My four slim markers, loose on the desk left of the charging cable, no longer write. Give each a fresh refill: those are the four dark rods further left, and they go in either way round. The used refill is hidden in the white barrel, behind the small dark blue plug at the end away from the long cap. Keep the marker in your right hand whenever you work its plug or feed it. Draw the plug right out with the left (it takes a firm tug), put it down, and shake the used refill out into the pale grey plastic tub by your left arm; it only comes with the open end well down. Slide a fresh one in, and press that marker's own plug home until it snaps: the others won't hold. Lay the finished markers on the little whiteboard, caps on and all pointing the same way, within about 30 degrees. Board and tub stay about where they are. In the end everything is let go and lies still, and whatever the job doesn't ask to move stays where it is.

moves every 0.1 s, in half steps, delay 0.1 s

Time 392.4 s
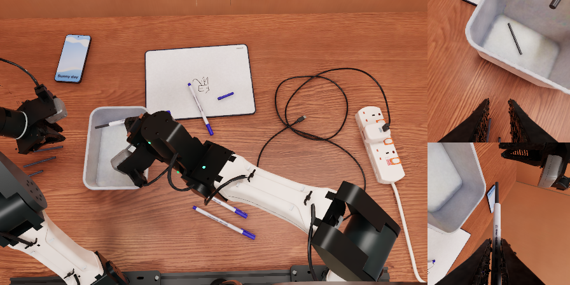C569 R456677327432546557450414510008 L413698328549586514541491409019

R487504506509504477500 L430494496512498512500
R490504506509504477500 L432500497513498513500
R496508507506504474500 L428504499515498514500
R494510506507504469500 L419516496515496514500
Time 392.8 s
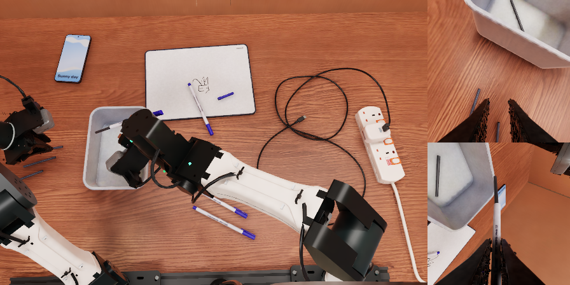C569 R454679327440555558438422510008 L404704324548587514543490410019

R494506506508504479500 L432506497513496513500
R494506506509504477500 L435508496511496513500
R500512504507504472500 L435510496511498513500
R497512505507504469500 L433516495511496513500
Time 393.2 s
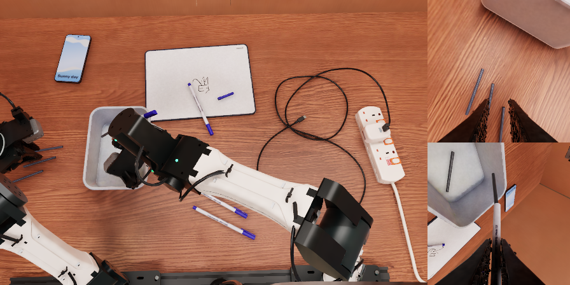C569 R454681327449563559428431511008 L396710321545588515546492411019

R497508505507502476500 L438508495510496511500
R498506508508502479500 L444500500512498512500
R501508505506504478500 L450494505512498512500
R501510505506504478500 L448492509513498513500
